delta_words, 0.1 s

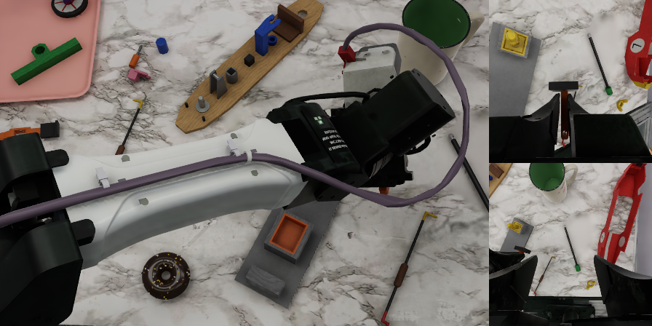R 310 427 275, 1 71 71, 100 1 -2, 87. L 157 580 261, 42 73 53, 90 -40 -16, 10. Camera 697, -5 91 41, 100 5 0

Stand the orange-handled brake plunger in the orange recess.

R right 0 tipaway 0 L left 39 down 14 near 22 tipnear 21 ccw 16 tipleft 1 close 10
